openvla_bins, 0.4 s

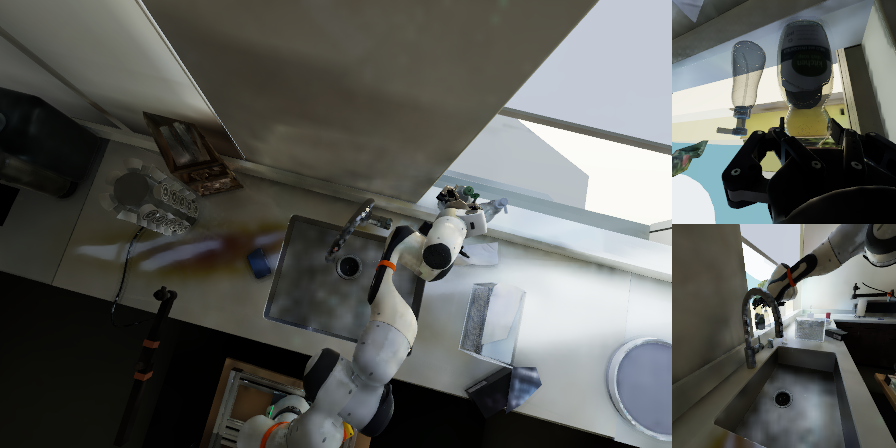R 401 -94 1116, 45 -51 73, -81 -57 10, 66. Camera 1356, 0 -19 -98

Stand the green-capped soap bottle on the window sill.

128 129 128 128 128 128 74
